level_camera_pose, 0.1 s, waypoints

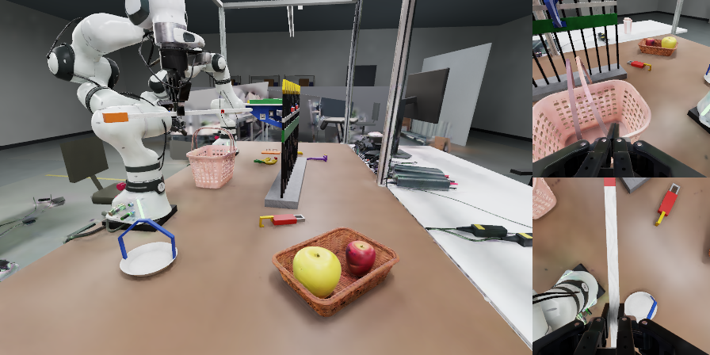R -264 48 776, -1 100 -1, 70 0 -71, 12. L -419 187 1278, 72 50 -48, -56 0 -83, 0. Camera 454, 0 32 95, 100 0 0
R434512444499600499570500429012 L395547569572550452444500417000

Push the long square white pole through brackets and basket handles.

R432495467497600500573502432000 L395547570572550452444500417000
